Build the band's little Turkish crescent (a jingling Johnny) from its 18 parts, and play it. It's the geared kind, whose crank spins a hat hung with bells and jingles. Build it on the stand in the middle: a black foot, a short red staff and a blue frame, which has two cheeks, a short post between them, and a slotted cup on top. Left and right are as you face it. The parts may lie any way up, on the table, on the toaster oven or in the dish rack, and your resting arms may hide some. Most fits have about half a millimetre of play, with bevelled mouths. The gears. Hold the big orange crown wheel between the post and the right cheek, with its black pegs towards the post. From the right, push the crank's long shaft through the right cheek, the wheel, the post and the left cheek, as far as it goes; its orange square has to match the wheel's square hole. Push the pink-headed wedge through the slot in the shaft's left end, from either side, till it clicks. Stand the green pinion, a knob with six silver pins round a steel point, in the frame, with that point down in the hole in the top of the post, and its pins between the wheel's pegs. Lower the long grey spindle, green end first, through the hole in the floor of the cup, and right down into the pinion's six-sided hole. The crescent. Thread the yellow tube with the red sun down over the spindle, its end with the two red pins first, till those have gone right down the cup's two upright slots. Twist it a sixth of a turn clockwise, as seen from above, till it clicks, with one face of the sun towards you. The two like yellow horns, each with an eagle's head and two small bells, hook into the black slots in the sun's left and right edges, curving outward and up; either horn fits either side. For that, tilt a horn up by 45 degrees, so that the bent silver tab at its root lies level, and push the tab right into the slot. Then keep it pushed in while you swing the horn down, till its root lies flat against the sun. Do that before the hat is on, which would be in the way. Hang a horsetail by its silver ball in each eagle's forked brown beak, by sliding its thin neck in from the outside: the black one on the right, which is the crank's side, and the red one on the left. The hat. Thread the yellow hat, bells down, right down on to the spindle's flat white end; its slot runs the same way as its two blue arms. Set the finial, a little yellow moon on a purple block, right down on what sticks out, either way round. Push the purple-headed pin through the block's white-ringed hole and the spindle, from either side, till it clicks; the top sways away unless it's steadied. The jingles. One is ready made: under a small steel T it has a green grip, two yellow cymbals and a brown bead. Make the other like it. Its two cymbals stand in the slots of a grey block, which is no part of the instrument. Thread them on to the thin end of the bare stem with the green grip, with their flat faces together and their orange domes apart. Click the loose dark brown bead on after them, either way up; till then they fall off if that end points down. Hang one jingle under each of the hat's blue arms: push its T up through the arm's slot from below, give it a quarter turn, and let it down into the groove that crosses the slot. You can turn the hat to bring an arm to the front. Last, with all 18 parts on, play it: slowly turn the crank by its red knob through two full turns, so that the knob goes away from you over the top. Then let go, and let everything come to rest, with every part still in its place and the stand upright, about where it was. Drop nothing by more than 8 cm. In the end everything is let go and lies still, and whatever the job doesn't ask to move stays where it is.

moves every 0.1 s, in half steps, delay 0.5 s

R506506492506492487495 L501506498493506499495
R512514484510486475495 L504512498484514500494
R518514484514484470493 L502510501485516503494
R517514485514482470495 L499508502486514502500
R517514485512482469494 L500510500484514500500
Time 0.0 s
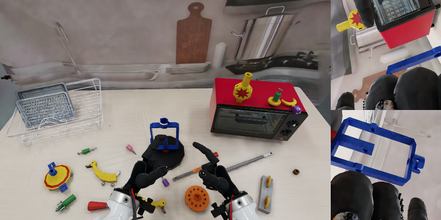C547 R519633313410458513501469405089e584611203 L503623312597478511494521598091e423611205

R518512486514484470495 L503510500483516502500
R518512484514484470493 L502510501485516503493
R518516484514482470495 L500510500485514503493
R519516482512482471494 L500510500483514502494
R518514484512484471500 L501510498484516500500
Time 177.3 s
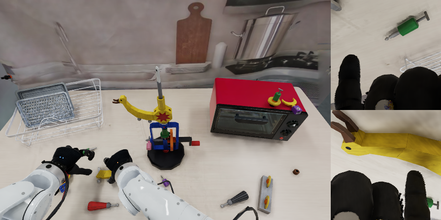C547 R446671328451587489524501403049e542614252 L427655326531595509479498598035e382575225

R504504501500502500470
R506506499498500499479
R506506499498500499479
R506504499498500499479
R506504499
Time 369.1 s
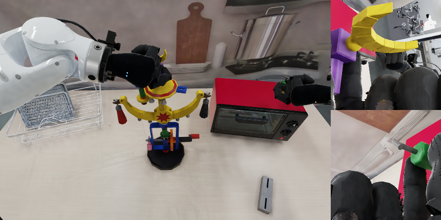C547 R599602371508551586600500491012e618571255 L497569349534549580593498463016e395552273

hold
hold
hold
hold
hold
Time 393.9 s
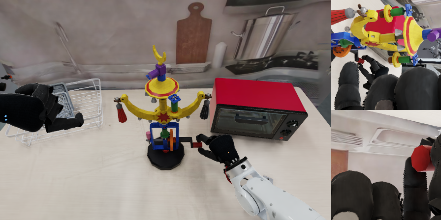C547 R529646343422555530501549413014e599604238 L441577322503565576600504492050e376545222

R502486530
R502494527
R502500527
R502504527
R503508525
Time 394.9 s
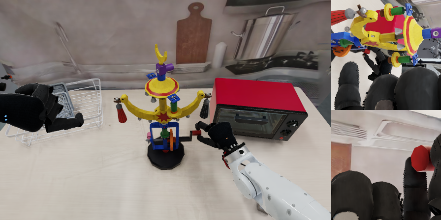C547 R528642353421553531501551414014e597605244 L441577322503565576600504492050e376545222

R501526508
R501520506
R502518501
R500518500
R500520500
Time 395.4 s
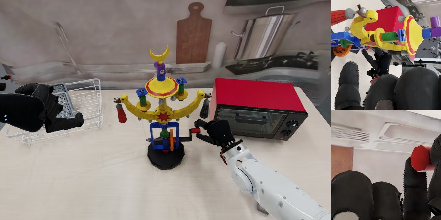C547 R528645358421553531500551414014e593606248 L441577322503565576600504492050e376545222

R501520498
R500516497
R500516497
R498512499
R500504500
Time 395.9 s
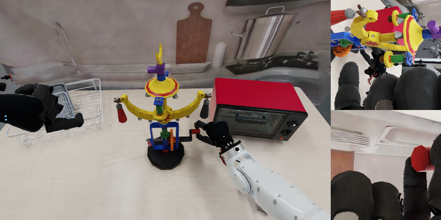C547 R529648359421553531500551414014e590607250 L441577322503565576600504492050e376545222

hold
R500496503
R500496503
R500494503
R500494503
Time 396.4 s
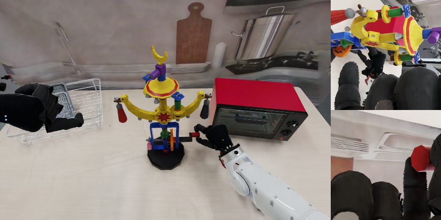C547 R529652358422554530501550413014e589608250 L441577322503565576600504492050e376545222

R500496503
hold
hold
hold
R500506497
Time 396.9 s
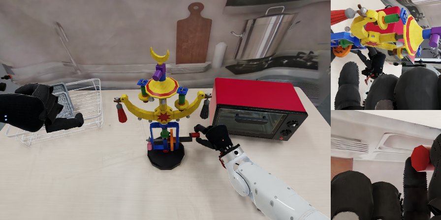C547 R529652358422554530501550413014e589608250 L441577322503565576600504492050e376545222

R499514494
R499522489
R500524484
R501524480
R500522477
R500520474
R500516474
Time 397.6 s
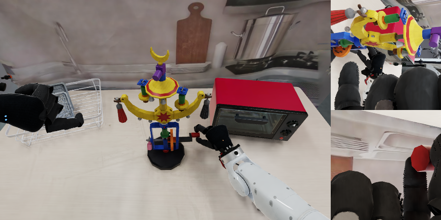C547 R529653358422554531501551414014e588608250 L441577322503565576600504492050e376545222

R500510474
R500508474
R500504474
R500500474
R501498476
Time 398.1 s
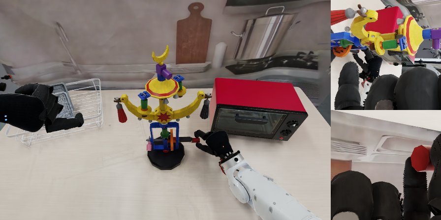C547 R529657354422554531501551414014e588609248 L441577322503565576600504492050e376545222

R500496477
R501492480
R501490480
R501486483
R501484486
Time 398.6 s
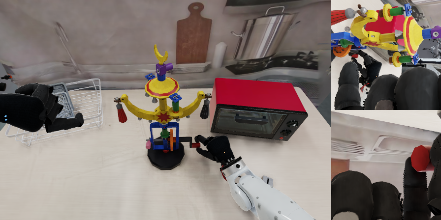C547 R529656348422554531501551414014e592608243 L441577322503565576600504492050e376545222

R501484488
R500482490
R501482496
R500480497
R502480501
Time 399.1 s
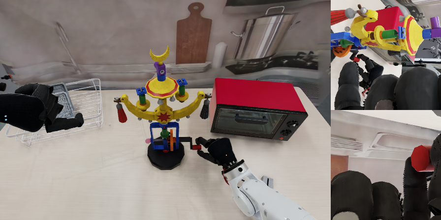C547 R529653344422554531501551414014e595607240 L441577322503565576600504492050e376545222

R502480504
R502482507
R501482508
R502482514
R501482518
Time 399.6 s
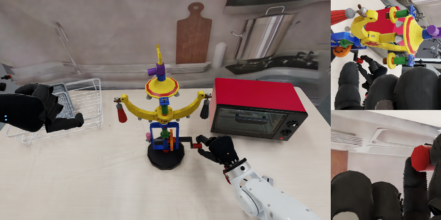C547 R529648343422554530501550414014e598605238 L441577322503565576600504492050e376545222

R501484521
R501488521
R501492521
R501496521
R501500524
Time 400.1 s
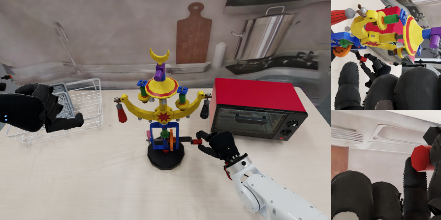C547 R529644345422554530501550414014e599604239 L441577322503565576600504492050e376545222

R501502524
R501506524
R501510521
R499514520
R499516517
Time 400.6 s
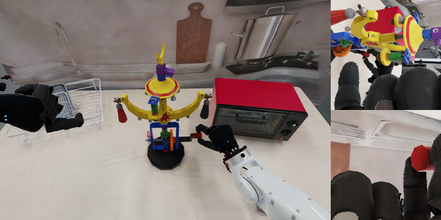C547 R529641350422554530501551414013e598604242 L441577322503565576600504492050e376545222

R500518516
R500520513
R500522510
R499524507
R499526504
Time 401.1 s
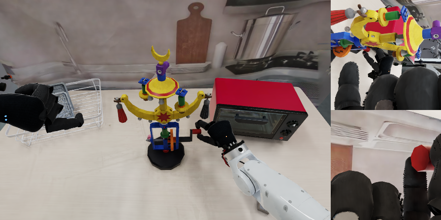C547 R529643356422554531501551414013e595606246 L441577322503565576600504492050e376545222

R500528503
R500526500
R500524497
R500520497
R499518494
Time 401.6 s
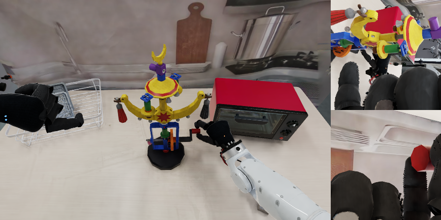C547 R529647359422554531501551414013e592607249 L441577322503565576600504492050e376545222

R501516493
R499518492
R501516493
R499512494
R500508497
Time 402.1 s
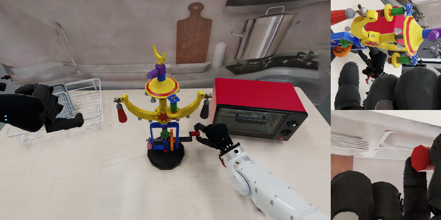C547 R529652359422554531501551414013e589608250 L441577322503565576600504492050e376545222

R500506497
R500506497
R500506497
R500504497
hold
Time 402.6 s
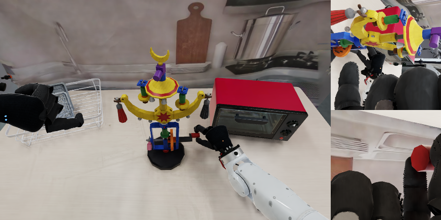C547 R529653358422554531501551414013e588608250 L441577322503565576600504492050e376545222

hold
hold
hold
hold
R500500500500500500524
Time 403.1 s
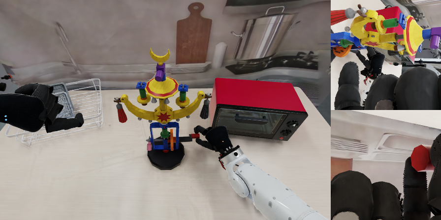C547 R529654358422554531501550414013e588608250 L441577322503565576600504492050e376545222

R500500500500500500524
R500500500500498500516
hold
hold
R502496501
hold
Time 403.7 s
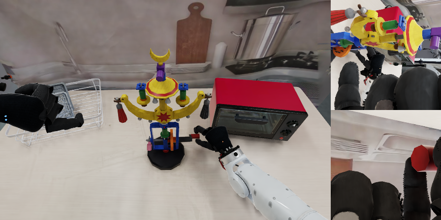C547 R529654358422554530501550414030e588608250 L441577322503565576600504492050e376545222

R521484493
R541468484
R568456475
R576448468
R548466482
R512490491
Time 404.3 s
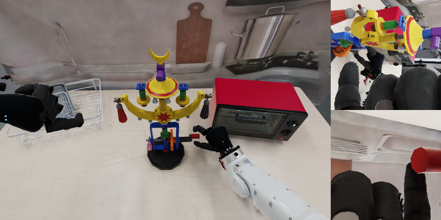C547 R530653357421554530502550414032e591607249 L441577322503565576600504492050e376545222

R495500496
hold
hold
hold
hold
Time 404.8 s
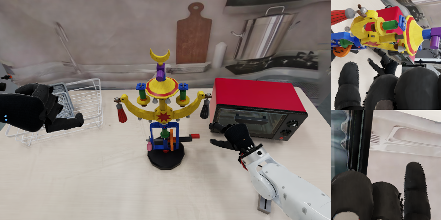C547 R542644353422554530502551414032e601602243 L441577322503565576600504492050e376545222

hold
hold
hold
hold
hold
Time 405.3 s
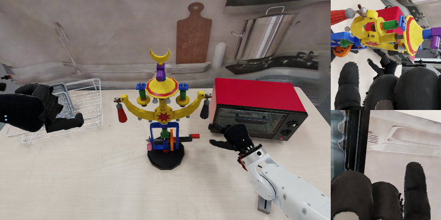C547 R542644353422554530502550414032e601602242 L441577322503565576600504492050e376545222

hold
hold
hold
hold
hold
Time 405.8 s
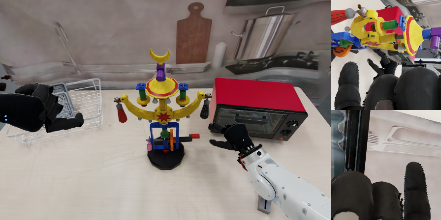C547 R542644353422554530502550414032e601602242 L441577322503565576600504492050e376545222

hold
hold
hold
hold
hold
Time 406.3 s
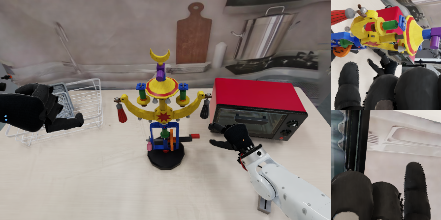C547 R542644353422554530502550414032e601602242 L441577322503565576600504492050e376545222

done
